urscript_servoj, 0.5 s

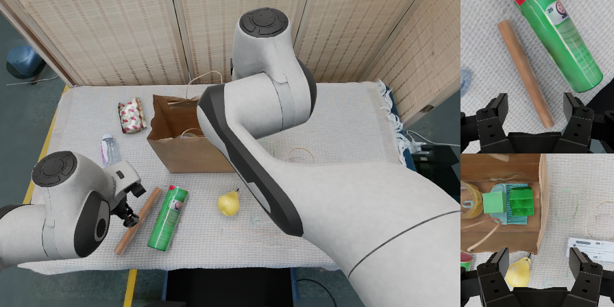R joints 1 6 19 -106 -4 118 -28, 580 -50 325, 10 0 -100, 7 -100 1, 61. L joints 10 -23 -6 -159 -3 135 9, 364 275 189, 0 1 -100, -73 -68 0, 56. Camera 233 -19 903, 40 2 -91, 5 -100 0
servoj([0.0213, 0.1116, 0.3323, -1.8567, -0.0737, 2.0550, -0.4801]) # right
rq_move(73) # right
servoj([0.1768, -0.4080, -0.1088, -2.7751, -0.0557, 2.3626, 0.1513]) # left
rq_move(86) # left

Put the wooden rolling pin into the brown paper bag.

servoj([-0.0353, -0.0466, 0.2817, -2.0384, -0.0082, 2.0920, -0.6111]) # right
servoj([0.2277, -0.2726, -0.1447, -2.7712, -0.0612, 2.5004, -0.0602]) # left
rq_move(87) # left
